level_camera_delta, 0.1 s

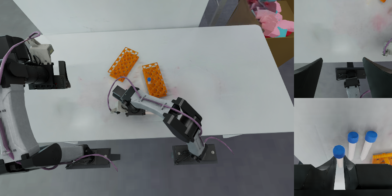R -38 809 228, 1 100 0, 0 0 100, 13. L -376 538 272, -2 88 48, 100 2 2, 87. Camera 852, -2 93 36, 100 2 0

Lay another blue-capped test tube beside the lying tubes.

R495502503501499493487 L500500500500500500500
